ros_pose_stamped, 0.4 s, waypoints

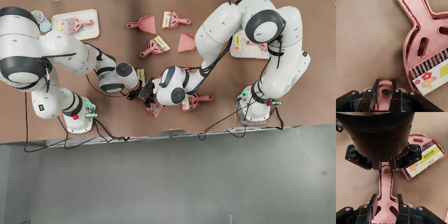R 25 109 72, 28 44 -85, 85 -53 0, 38. L 65 182 17, 0 0 -100, 84 -54 0, 24. Camera -315 8 1161, 22 -1 -98, -7 -100 -1
right_pose: {position: {x: 0.0255, y: 0.1094, z: 0.0721}, orientation: {x: -0.842, y: -0.465, z: -0.239, w: 0.130}}
right_gripper: {position: 0.0380}
left_pose: {position: {x: 0.0646, y: 0.1816, z: 0.0165}, orientation: {x: -0.878, y: -0.478, z: 0.001, w: 0.000}}
left_gripper: {position: 0.0241}

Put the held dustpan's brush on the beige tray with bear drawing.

right_pose: {position: {x: 0.0340, y: 0.1347, z: 0.0343}, orientation: {x: -0.843, y: -0.460, z: -0.245, w: 0.132}}
right_gripper: {position: 0.0382}
left_gripper: {position: 0.0000}
